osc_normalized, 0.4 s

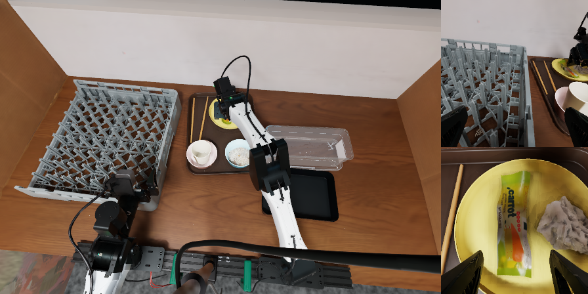R 575 -10 66, 51 6 -86, 10 -99 0, 62. L 242 246 176, 99 0 -15, 1 -100 7, 91. Camera 4 -24 849, 46 3 -89, 8 -100 1

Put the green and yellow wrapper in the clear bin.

[0.004, -0.001, -0.252, -0.020, 0.036, 0.001, -0.33, 0.000, 0.000, 0.000, 0.000, 0.000, 0.000, -1.00]
